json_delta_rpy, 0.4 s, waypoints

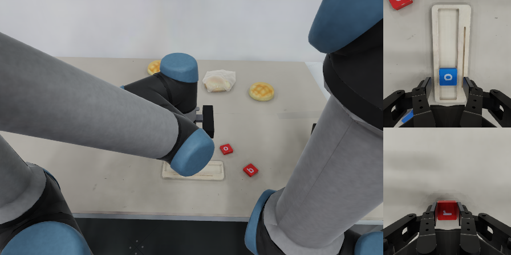R 335 -302 43, 0 0 -100, -100 0 0, 29. L 326 73 45, -1 0 -100, -100 0 1, 50. Camera -116 41 593, 72 1 -70, 2 -100 1

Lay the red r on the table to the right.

{"right": {"position": {"x": 0.3, "y": 0.0, "z": -16.0}, "rotation": {"roll": 0.0, "pitch": 0.1, "yaw": 0.0}, "grip": 0.00}, "left": {"position": {"x": -1.5, "y": -1.8, "z": -15.6}}}
